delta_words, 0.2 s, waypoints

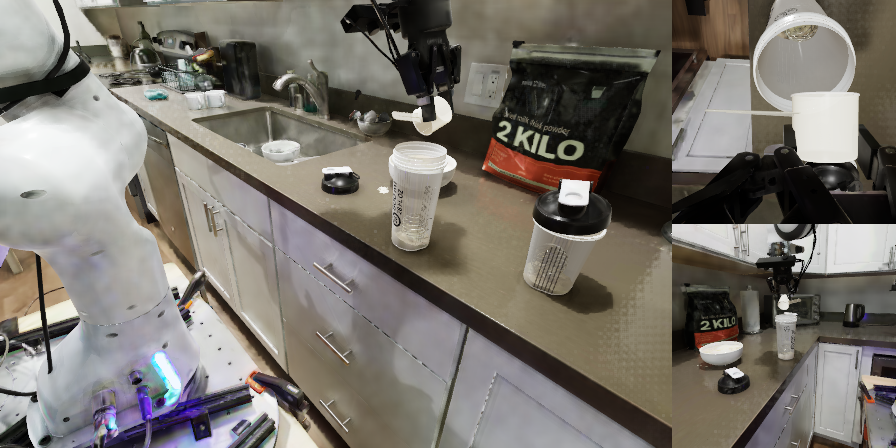R 161 137 580, 22 95 -21, 72 -1 69, 45. Camera 387, 0 51 86, 100 1 0

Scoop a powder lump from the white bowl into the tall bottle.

R right 10 down 1 away 39 tipaway 11 ccw 2 tipleft 4 close 41
